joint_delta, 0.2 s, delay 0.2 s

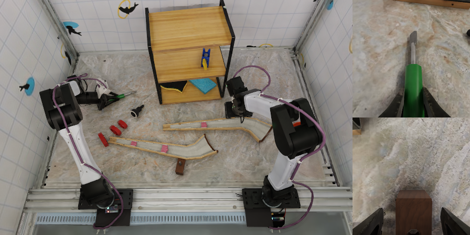R joints 18 103 58 -27 11 14, 364 -223 26, 36 -10 -93, 2 -99 11, 60. L joints 20 138 93 -42 60 87, 464 324 12, 33 -80 -50, -93 -38 -1, 18. Camera -179 5 951, 49 3 -87, 0 -100 -4

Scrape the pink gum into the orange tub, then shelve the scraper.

R563408528372523595501 L501495502489495503489
